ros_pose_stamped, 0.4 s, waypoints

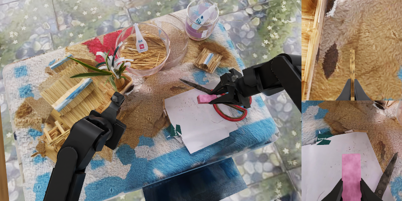R 484 -125 62, -11 78 -62, 99 14 0, 19. L 412 148 36, 40 -24 -88, -51 -86 1, 4. Camera 196 37 820, 35 2 -94, 1 -100 -1
right_pose: {position: {x: 0.4841, y: -0.1253, z: 0.0618}, orientation: {x: -0.588, y: -0.681, z: -0.286, w: 0.330}}
right_gripper: {position: 0.0188}
left_pose: {position: {x: 0.4120, y: 0.1484, z: 0.0356}, orientation: {x: 0.936, y: -0.253, z: 0.234, w: 0.067}}
left_gripper: {position: 0.0043}

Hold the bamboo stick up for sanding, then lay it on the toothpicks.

right_gripper: {position: 0.0000}
left_pose: {position: {x: 0.4062, y: -0.0116, z: 0.0538}, orientation: {x: 0.820, y: -0.407, z: 0.357, w: 0.184}}
left_gripper: {position: 0.0000}
